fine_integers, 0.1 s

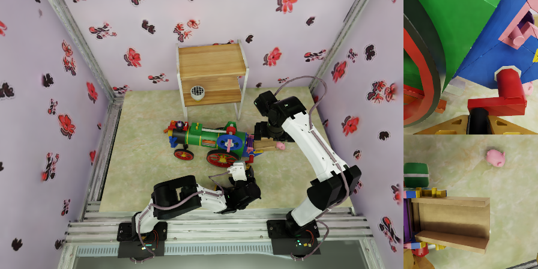R 299 -225 233, 21 -21 -95, -18 -97 17, 88. L 240 -132 93, 92 -30 -24, -16 -87 46, 13. Camera -129 44 961, 53 1 -85, -1 -100 -2
29862,-22490,23290,29156,-2357,3454,8761,23952,-13249,9308,21474,1997,15452,1255

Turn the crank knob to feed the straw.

29836,-22515,23276,29152,-2364,3446,8810,23729,-13226,8500,21609,2056,15603,904
